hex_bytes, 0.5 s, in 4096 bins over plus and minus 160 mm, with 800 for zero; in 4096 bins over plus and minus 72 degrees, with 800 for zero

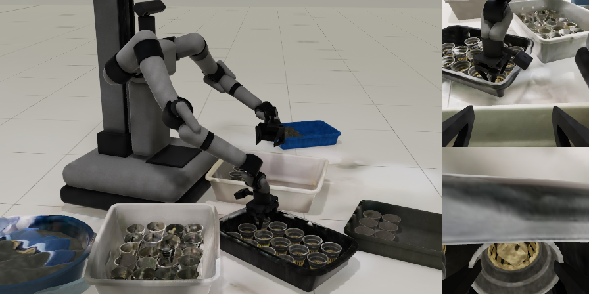R 147 850 1561, 9 99 9, 66 -12 74, 53. L 170 650 1823, -33 26 -91, -94 1 35, 67. Camera 893, 0 34 94, 100 0 0

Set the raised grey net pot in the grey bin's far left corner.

7EB8375637FF7FD7FEDE48008008008008008003D3
